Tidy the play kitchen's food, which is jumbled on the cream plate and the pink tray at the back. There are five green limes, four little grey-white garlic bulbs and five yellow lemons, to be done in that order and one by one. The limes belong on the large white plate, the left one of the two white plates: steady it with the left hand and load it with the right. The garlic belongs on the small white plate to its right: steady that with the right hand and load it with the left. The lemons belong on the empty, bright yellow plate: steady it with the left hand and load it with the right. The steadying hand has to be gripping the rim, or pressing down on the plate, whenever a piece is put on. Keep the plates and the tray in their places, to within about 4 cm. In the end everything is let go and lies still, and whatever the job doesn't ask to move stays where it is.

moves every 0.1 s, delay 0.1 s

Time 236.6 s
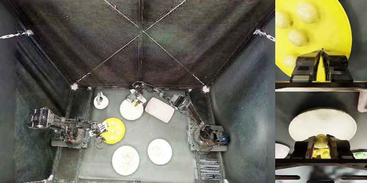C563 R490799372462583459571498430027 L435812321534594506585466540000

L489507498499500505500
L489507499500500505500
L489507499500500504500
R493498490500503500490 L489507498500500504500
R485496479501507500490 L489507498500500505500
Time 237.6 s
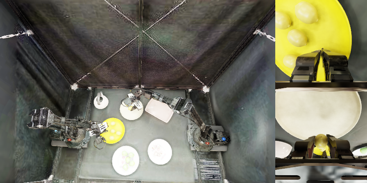C563 R481797359455583468554497416027 L435812321534594506585467540000

R476499465501514501490 L489507499500500504500
R476500464501514500490 L489507498500500505500
R477501464501514500490 L489507498500500505500
R477501464502514500490 L489507499499500505500
R477501464502513500490 L489506499499500504500
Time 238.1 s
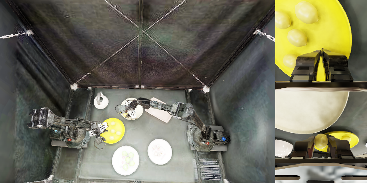C563 R471797345448583481531497405027 L435812321534594506585466540000

R476503465502512501490 L489507498499500504500
R476505466503511501490 L489507499500500505500
R479513469503509500490 L489507499500500504500
R480518474502507500490 L488507498500500505500
R484520481502505500490 L489507498500500505500
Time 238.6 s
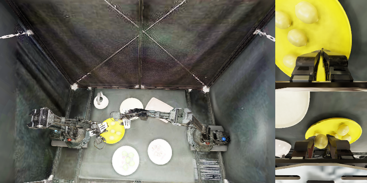C563 R463798332445583492511498401027 L435812321534594506585467540000

R488521488 L489507499500501504500
R490521493 L489507498499501504500
R492521494 L489507499499501504500
R493518494 L489507498499500505500
R494514494 L489507498500499505500
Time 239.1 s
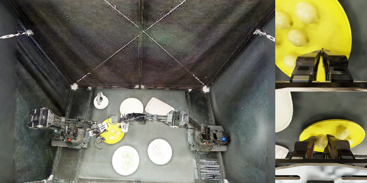C563 R460804330445583495508499400027 L435812321534594506586467540000

R494513494 L489507499500500504500
R494514495 L488507499500501505500
R494515494 L489507498500500505500
R494515493 L489507499500500504500
R494512494 L489507499500501504500
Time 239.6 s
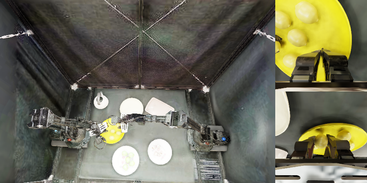C563 R459807330445583495508499400027 L435812321534594506585467540000

R496510495501498500517 L489507498499501505500
R496507494501498500517 L489507499499500504500
R496508495501498500514 L489507499499500504500
R497508494 L489507499500500505500
R496507495 L489507499500500505500
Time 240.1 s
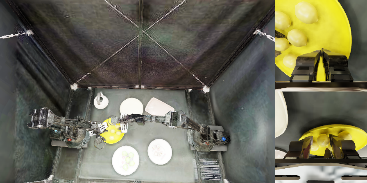C563 R459808330445583495508499400042 L435812321534594506585467540000

R496504495 L489507498500500504500
R498503497 L489507499500500504500
R500502498 L489507499499500505500
L489507499499500504500
L489507499500500504500
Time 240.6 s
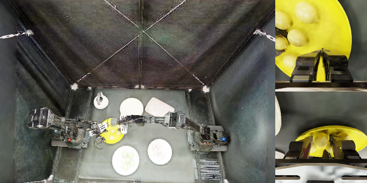C563 R458809328444583494509499400042 L435812321534594506585467540000

L489507498500500504500
L489507499500500504500
L489507498499500504500
L489507498499500505500
L489507499500500504500
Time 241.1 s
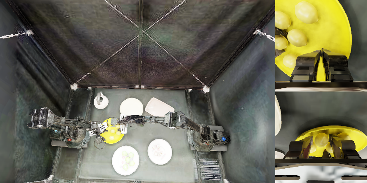C563 R458810328444583494509499400042 L435812321534594506585467540000

L489507499500500504500
L489507499500500505500
L489507498500500504500
L489507498499500504500
L489507498499501504500
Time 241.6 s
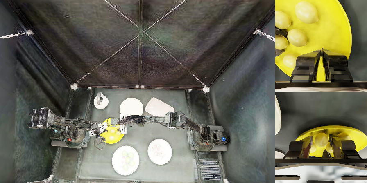C563 R458810328444583494509499400042 L435812321534594506585466540000

L489507499499500505500
L489507499500500505500
L488507498500500505500
L489507499500500504500
L489507499500500504500
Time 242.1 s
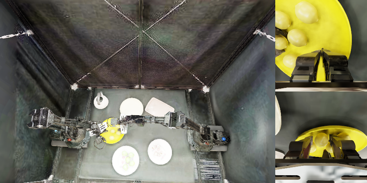C563 R458810328444583494509499400042 L435812321534594506585467540000

R503491501 L489507499499500505500
R504482501 L489507499499500505500
R510471500 L489507499500500504500
R514462500 L488507498500500505500
R520462499 L495502499500500505500
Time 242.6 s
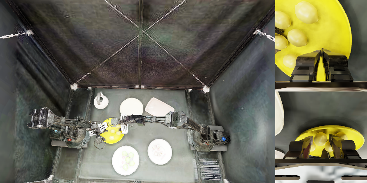C563 R461805327446584494510499401042 L435812321534594506585467540000

R524466499 L501497500499500504500
R528471499 L500489499499501504500
R529473498 L501480499
R531477498 L503471501
R532479498 L504466501
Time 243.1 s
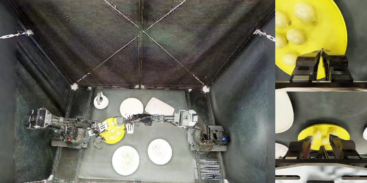C563 R472796326446584494510499401042 L433808321528596505587472540000

R521484501 L505476501
R519486502500501501511 L505478501
R520488502500501501511 L505477501
R520487501500501501506 L505476501
R513490502 L505482501
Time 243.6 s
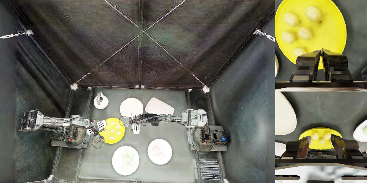C563 R483791324445584494510499401052 L433798321528596505587472540000

R511492503 L505485500501500499540
R511492502 L505485501501500498540
R511492502 L505485500500500498540
R510493503 L505486500500500499523
R509493503 L505487499500500499510
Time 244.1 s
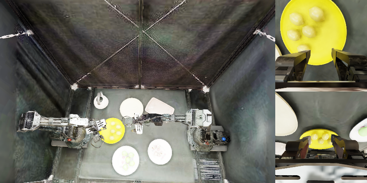C563 R487789323446584494510499401052 L433794321528596505587472540046

R509494503 L505487499
R509494502 L505487500
R507495503 L505489500
R504496503 L506491499
R503497503 L505494499
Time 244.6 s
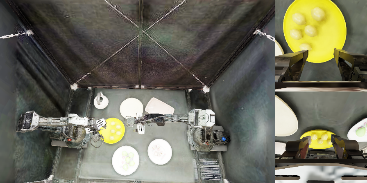C563 R490788323445584494510499401052 L433790321528596505587472540052

R502497504 L506495499
R502497504 L505495500
R501497504 L506494500
R501498502 L504496500
L502498499
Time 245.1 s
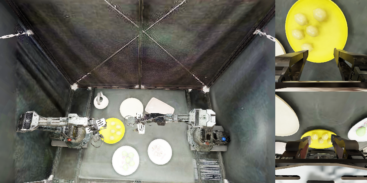C563 R490787324445583494510499400052 L434789321529596505587471540052

hold
hold
hold
hold
hold
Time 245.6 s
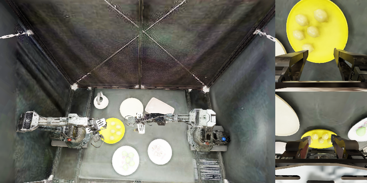C563 R490787324445583494510499400052 L434789321529595505587471540052

hold
hold
hold
hold
hold
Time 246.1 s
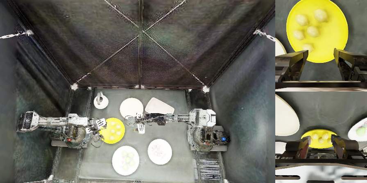C563 R490787324445583494510499400052 L434789321529595505587471540052

hold
hold
hold
hold
hold
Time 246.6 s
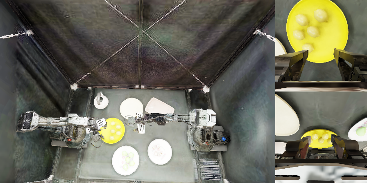C563 R490787324445583494510499400052 L434789321529595505587471540052

done
